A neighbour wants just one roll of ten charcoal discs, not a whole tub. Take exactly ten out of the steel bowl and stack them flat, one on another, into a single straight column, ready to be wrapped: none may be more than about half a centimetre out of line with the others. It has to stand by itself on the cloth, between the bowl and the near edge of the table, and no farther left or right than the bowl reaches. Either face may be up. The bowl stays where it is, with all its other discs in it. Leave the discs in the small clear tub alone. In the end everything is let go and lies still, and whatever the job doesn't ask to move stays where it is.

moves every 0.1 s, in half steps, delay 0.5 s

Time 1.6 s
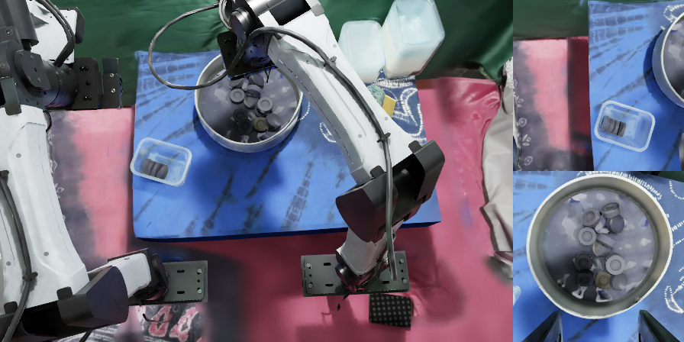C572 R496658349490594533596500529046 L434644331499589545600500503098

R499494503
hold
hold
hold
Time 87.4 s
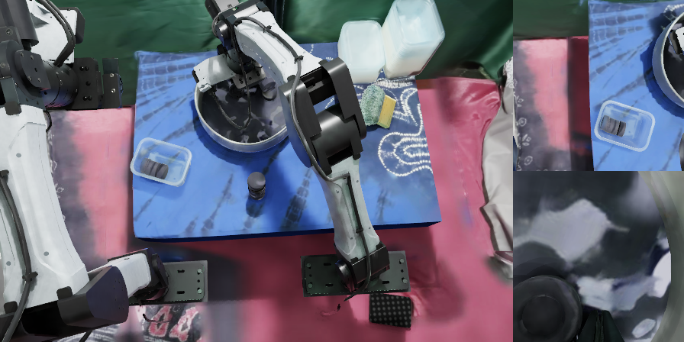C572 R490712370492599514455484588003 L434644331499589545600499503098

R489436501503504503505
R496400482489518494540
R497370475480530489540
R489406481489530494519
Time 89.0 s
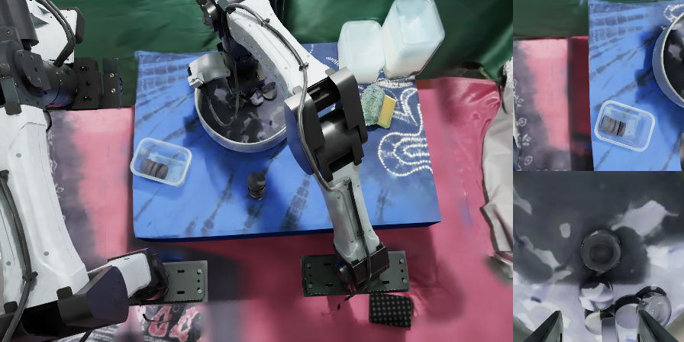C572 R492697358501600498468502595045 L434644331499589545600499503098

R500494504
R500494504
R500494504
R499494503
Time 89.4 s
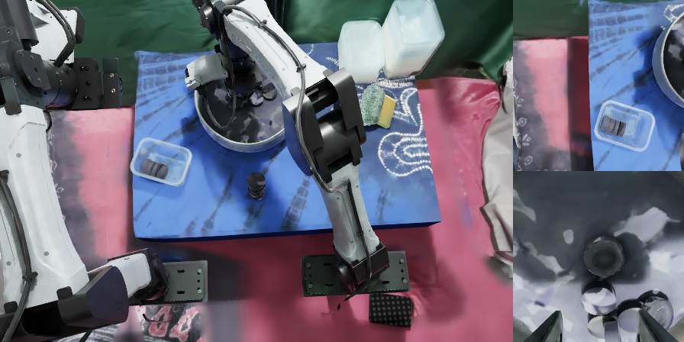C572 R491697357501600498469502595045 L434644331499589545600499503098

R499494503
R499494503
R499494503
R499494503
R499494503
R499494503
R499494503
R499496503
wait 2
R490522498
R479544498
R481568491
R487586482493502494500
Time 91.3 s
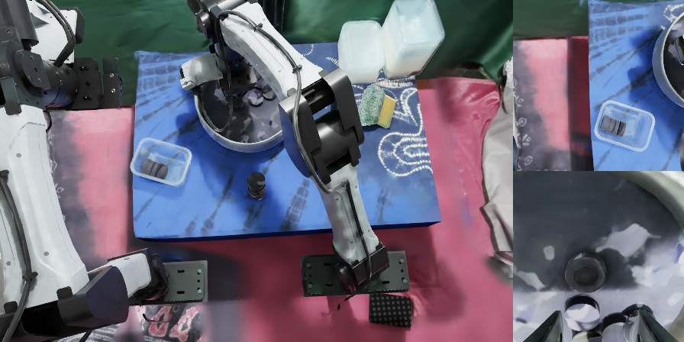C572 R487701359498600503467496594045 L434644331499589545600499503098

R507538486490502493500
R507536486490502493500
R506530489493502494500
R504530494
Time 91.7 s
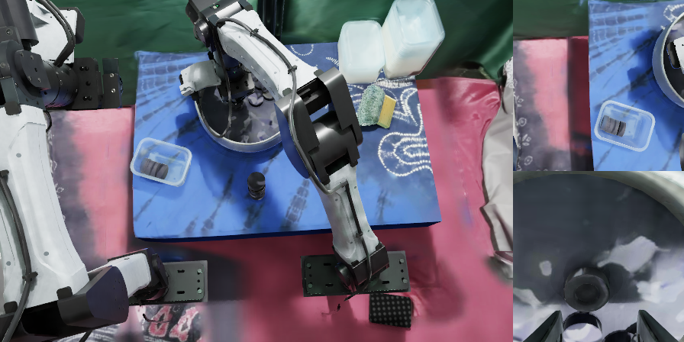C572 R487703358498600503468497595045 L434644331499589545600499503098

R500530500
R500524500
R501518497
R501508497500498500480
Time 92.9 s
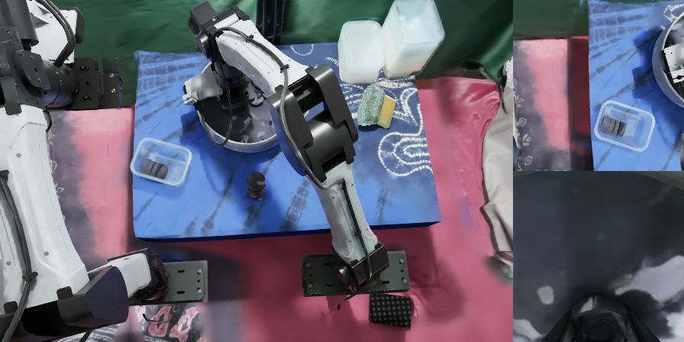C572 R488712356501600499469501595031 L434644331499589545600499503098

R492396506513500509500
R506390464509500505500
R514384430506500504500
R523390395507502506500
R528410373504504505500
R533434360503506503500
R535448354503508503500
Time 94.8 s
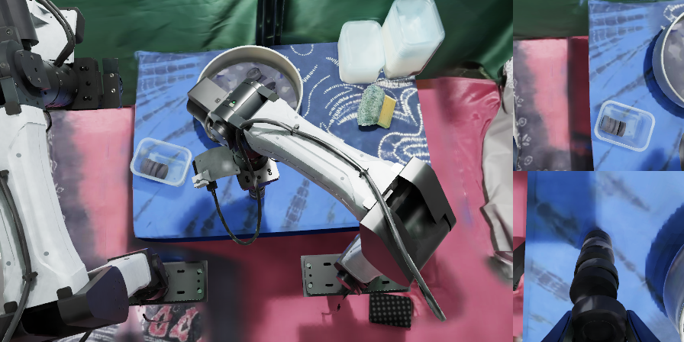C572 R499689309505600498469504595031 L434644331499589545600499503098

hold
hold
R501514497
R504528494
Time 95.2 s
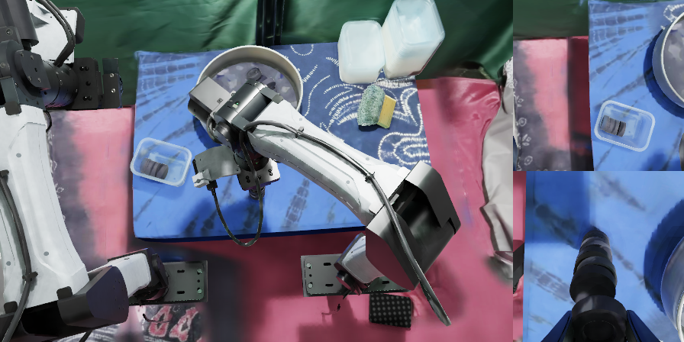C572 R499688309502600500470501595031 L434644331499589545600499503098

R506532493
R504530494
R500516496
R500506496
hold
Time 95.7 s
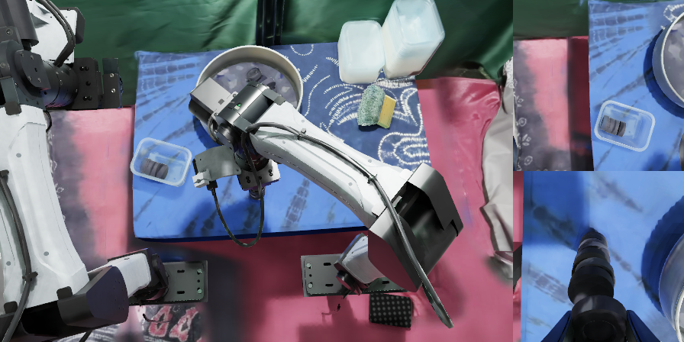C572 R499690309502600500470500595031 L434644331499589545600499503098

hold
hold
hold
hold
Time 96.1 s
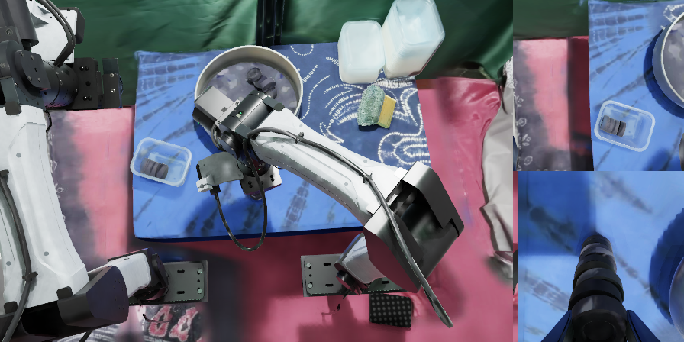C572 R500693308502600500471501596031 L434644331499589545600499503098

hold
R499500498500500500524
R500500500500500500524
R500500500500500500514
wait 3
R495476504503500503500
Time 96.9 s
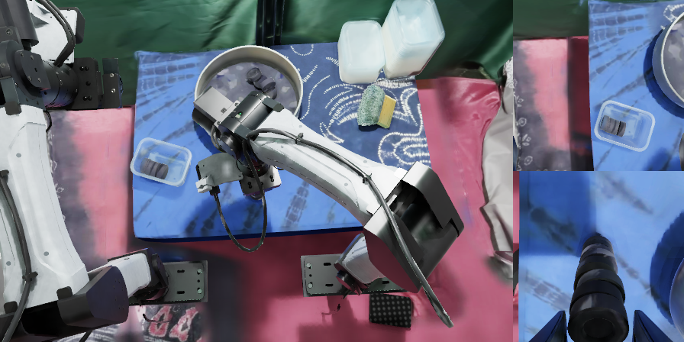C572 R499693308502600500470501596053 L434644331499589545600499503098

R490450511504500505500
R487440550505492506500
R483440589508482507500
R495474628503464501495
R504506648498446495495
R507530655495432494493
R507536655495424494500
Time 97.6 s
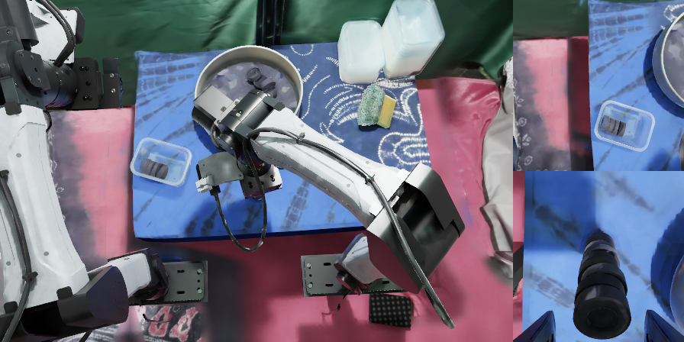C572 R498688309501600501470499595054 L434644331499589545600499503098

R505540641496428495500
R504542630497436499500
R506536594497454499500
R508530565497468499500
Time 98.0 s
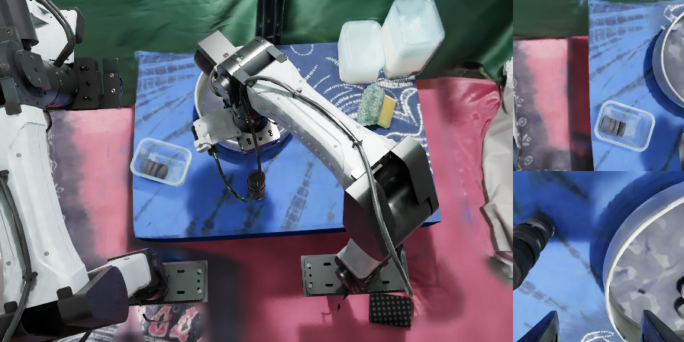C572 R498687332500600502455498590047 L434644331499589545600499503098

R507518534497480499500
R505512520497488499500
R507508515497492499500
R508508514
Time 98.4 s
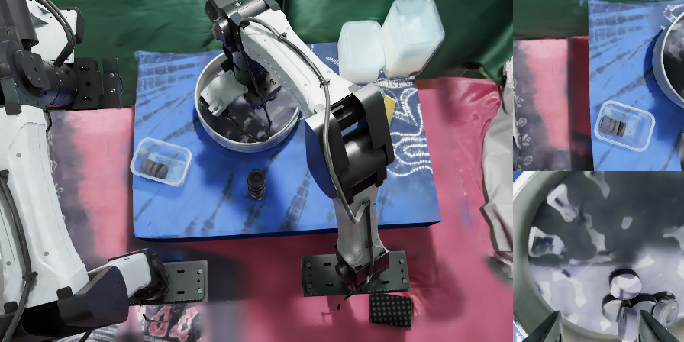C572 R498693353501600500432500573046 L434644331499589545600499503098

R508510512
R508510512
R507510510
R504504505
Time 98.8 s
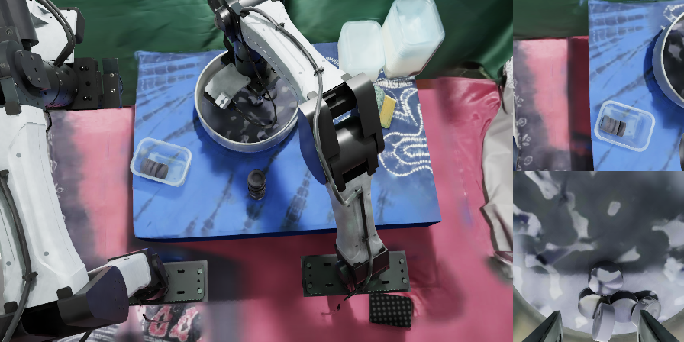C572 R497694356500600501427500568046 L434644331499589545600499503098

hold
hold
hold
hold
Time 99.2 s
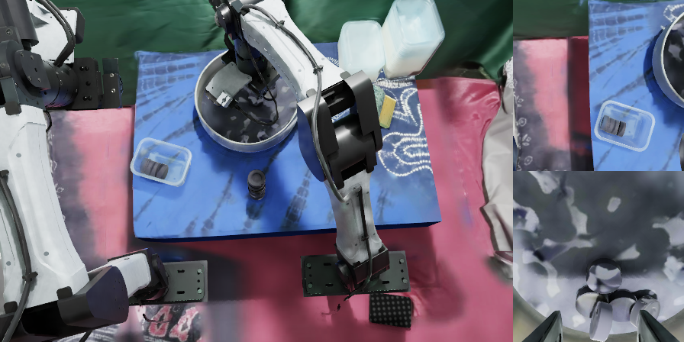C572 R498696357501600499426501567046 L434644331499589545600499503098

hold
R501526506
R501550513
R502574510500502500500
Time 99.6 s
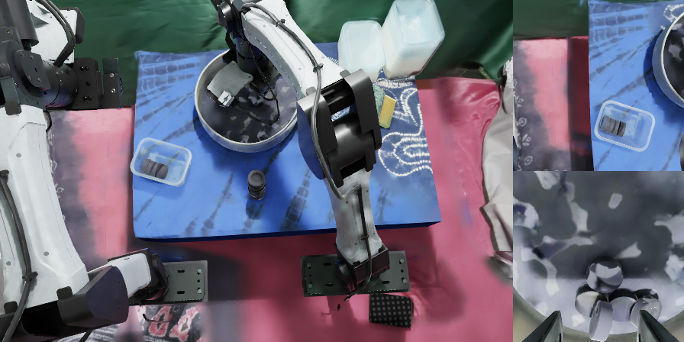C572 R498696357501600499425501566046 L434644331499589545600499503098

R508590498
R510566489494500496500
R509538485494500496500
R506516489
R506512493
R505512491
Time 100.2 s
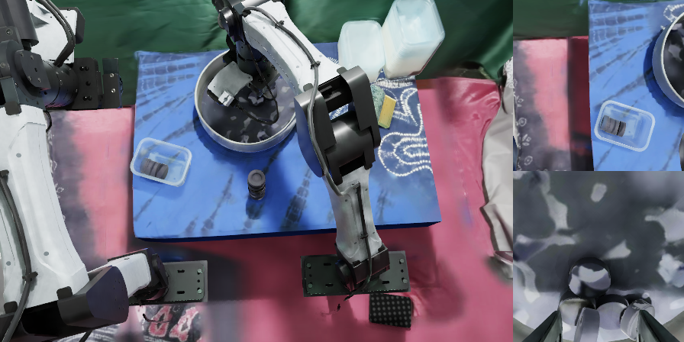C572 R498704361499600502426498567046 L434644331499589545600499503098

R505512491
R504508494
R503504497
R502514499
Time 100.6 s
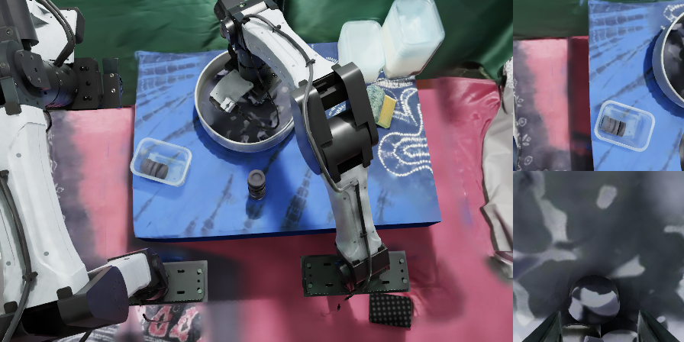C572 R498707360500600500426500567046 L434644331499589545600499503098

R502524499
R501520497
R501516497
R502510499499500498479
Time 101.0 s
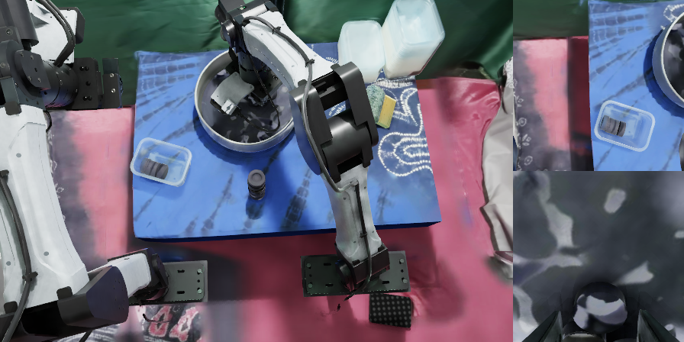C572 R499708359501600499426501567046 L434644331499589545600499503098

R502506499499500498479
R502506499499500498490
R502506499499500498494
R502506499499500498494
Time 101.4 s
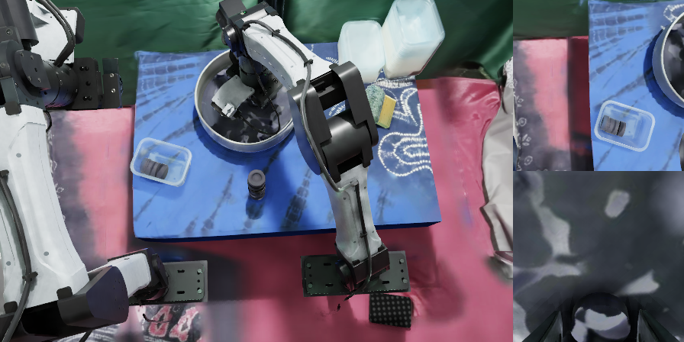C572 R499711359500600500426500567046 L434644331499589545600499503098

R502506499499500498494
R497474508504500500504
R492442517509500505500
R492418512511502504500
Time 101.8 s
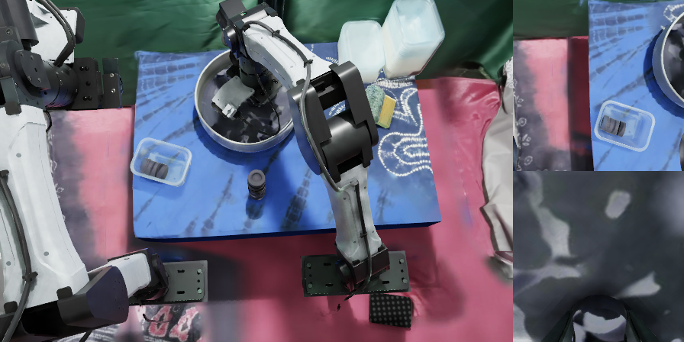C572 R499711359500600500426500567031 L434644331499589545600499503098

R490400507511504506500
R496392462508512503500
R495382427508520503500
R494382391508530503500
R490400366505536502500
R489424351505540502500
R492438348505542502500
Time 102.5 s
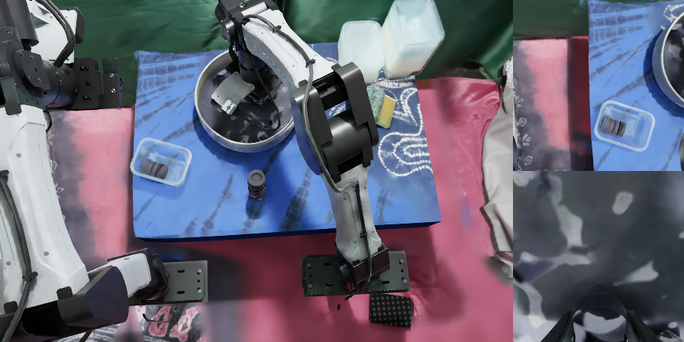C572 R500704357502600497427504568031 L434644331499589545600499503098

R494456353505540502500
R496472366505538502500
R498488404505530502500
R500496436505524502500
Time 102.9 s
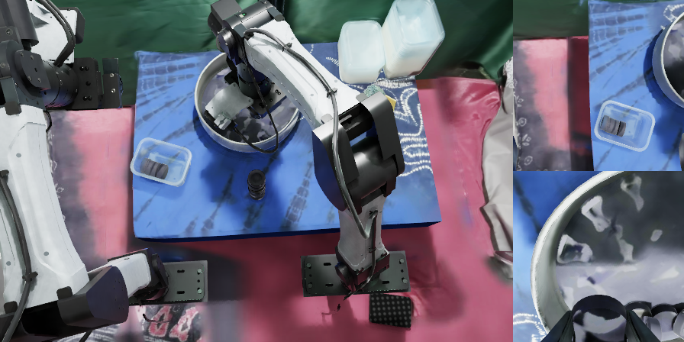C572 R499689337502600498436503576031 L434644331499589545600499503098

R501494469503518503500
R498490486506512504500
R495484494507506506500
R495482494507504506500
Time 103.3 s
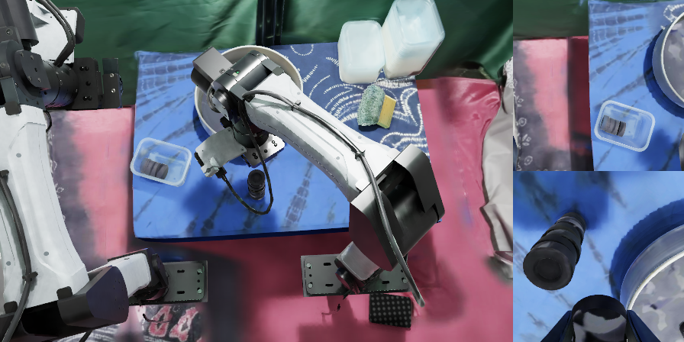C572 R499686314503600498446503584031 L434644331499589545600499503098

R495482494506502504500
R496484495506502504500
R497486497
R497490499
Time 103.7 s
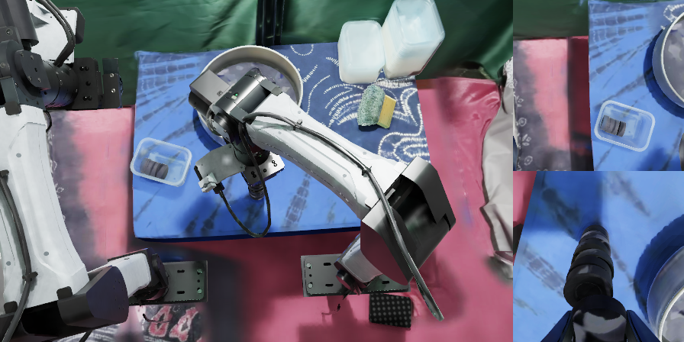C572 R499687310504600497452504588031 L434644331499589545600499503098

R497496499
hold
hold
hold
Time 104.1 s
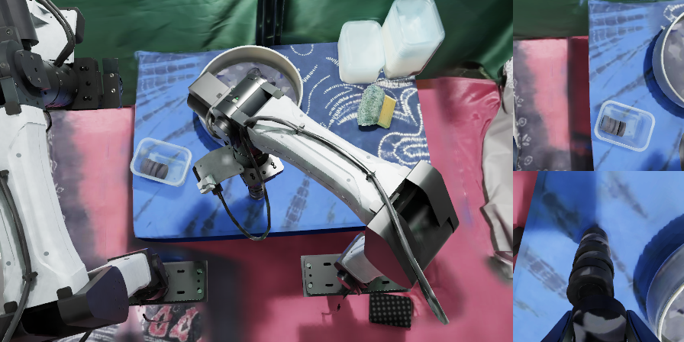C572 R499686310502600499453502588031 L434644331499589545600499503098

R501510497
R503520492
R505528491
R507530490
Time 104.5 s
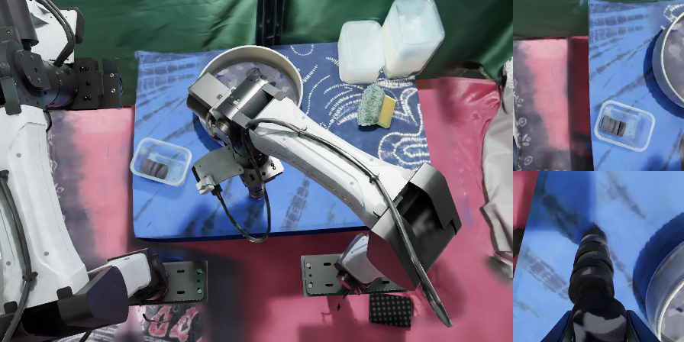C572 R499685309502600500453501588031 L434644331499589545600499503098

R504520494
R505512496
R504506498
R504506498
R504506498
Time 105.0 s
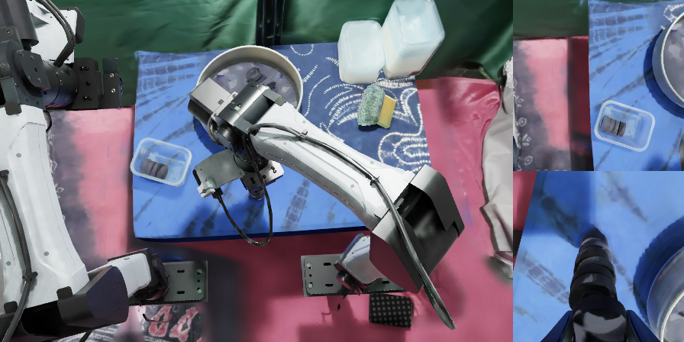C572 R499688309501600500453500588031 L434644331499589545600499503098

R504506498
R502504499
hold
R500502500500500500524
R500502500500500500524
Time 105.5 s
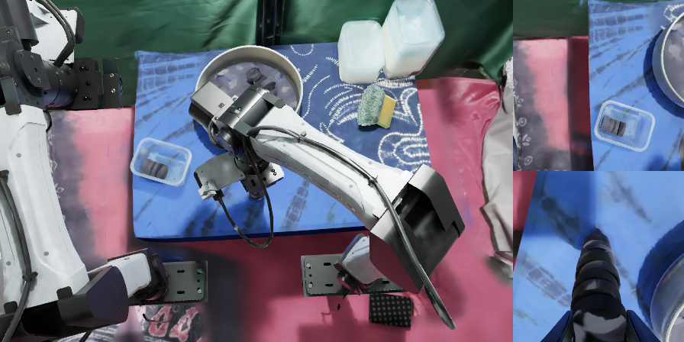C572 R499689308502600500453501588031 L434644331499589545600499503098

R500502500500500500513
hold
hold
hold
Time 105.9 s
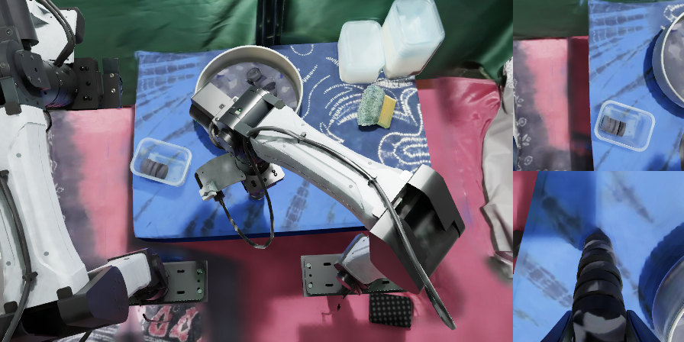C572 R499690308502600500453501588041 L434644331499589545600499503098

R495474504501500502500
R491450509502500505500
R484404509503500512514
R480372509501500517514
R480378500497500517513
R480398494491498515507
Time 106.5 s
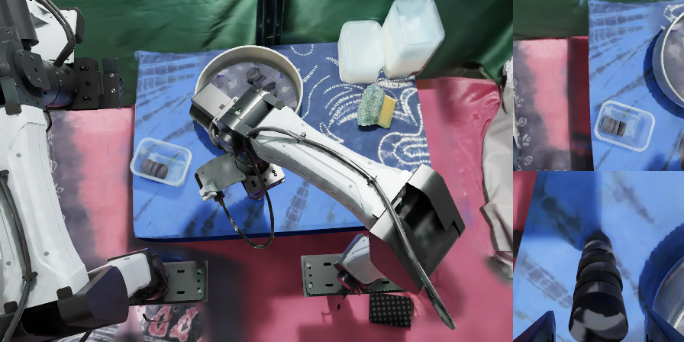C572 R499690308502600500453501588054 L434644331499589545600499503098

R481444493492498510500
R478480501493498508500
R485500500493498503500
R487500501495498502500
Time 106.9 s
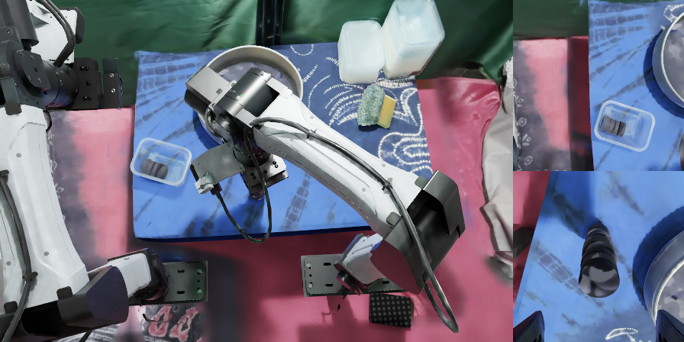C572 R498673308499600500453499588071 L434644331499589545600499503098

R490498502
R490498502
R492498502
R493498503
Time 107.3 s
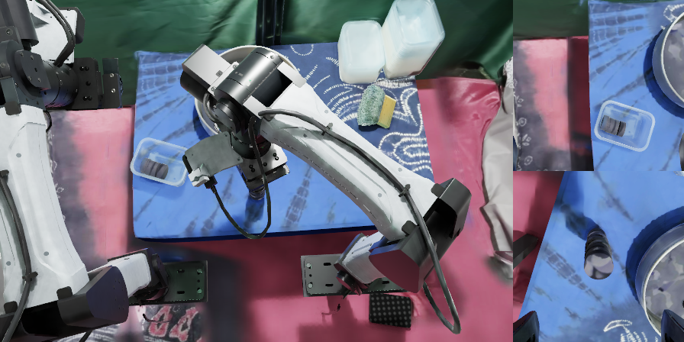C572 R497666307495600498453499588073 L434644331499589545600499503098

R495498502
hold
hold
hold
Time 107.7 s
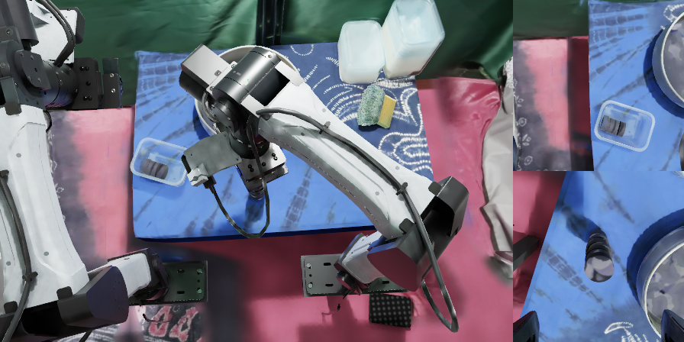C572 R496666307495600498453500588073 L434644331499589545600499503098

hold
hold
hold
hold
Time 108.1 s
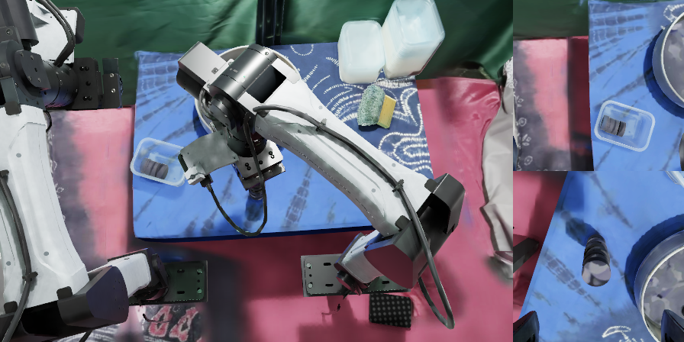C572 R495666307494600497452500588073 L434644331499589545600499503098

hold
hold
hold
hold
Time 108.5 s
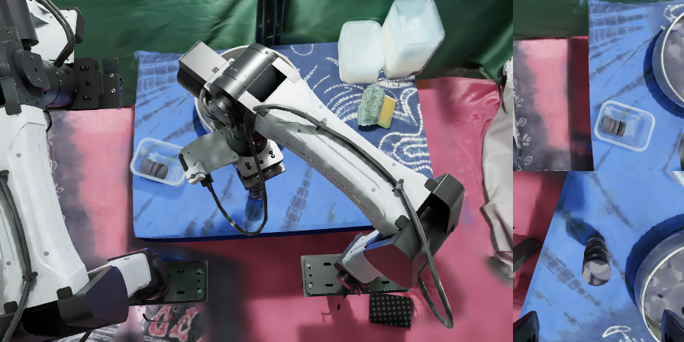C572 R496666307494600497452500588073 L434644331499589545600499503098

hold
hold
hold
hold
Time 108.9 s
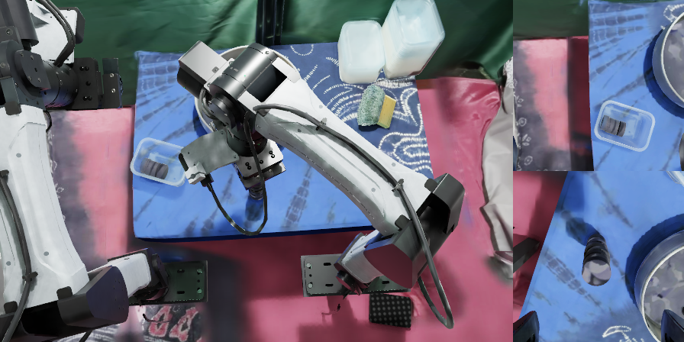C572 R496666307494600497452500588073 L434644331499589545600499503098

hold
hold
hold
hold
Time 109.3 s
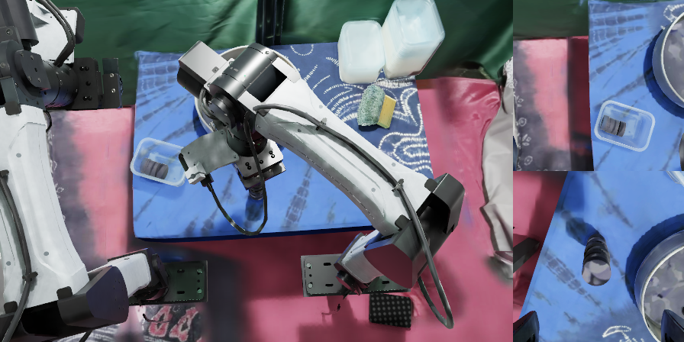C572 R496666307494600497452500588073 L434644331499589545600499503098

done
